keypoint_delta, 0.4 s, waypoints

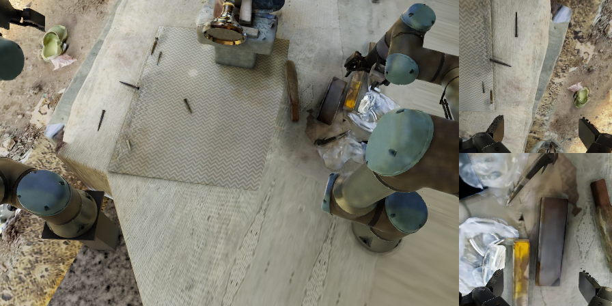R 436 957 722, -14 98 12, -91 -18 37, 87. L -517 710 699, 2 88 47, -100 0 4, 87. Camera 1115, 1 90 43, 100 -1 0

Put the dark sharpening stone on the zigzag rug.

R447571498500496466506508484 L500500500496500500504500500
